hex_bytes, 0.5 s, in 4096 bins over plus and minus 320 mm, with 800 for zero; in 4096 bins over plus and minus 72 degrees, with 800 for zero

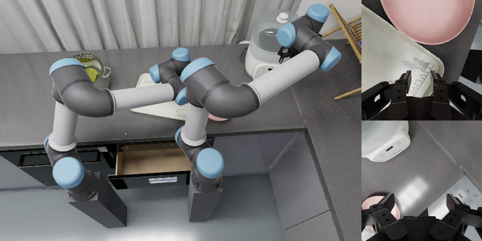R 495 905 817, 1 100 0, 76 0 -66, 85. L 46 1124 774, 15 96 -23, 37 -27 -89, 32. Camera 1917, 0 86 51, 100 0 0

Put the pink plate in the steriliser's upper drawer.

800800800800800800003A0A7127CE7537F278BAD0
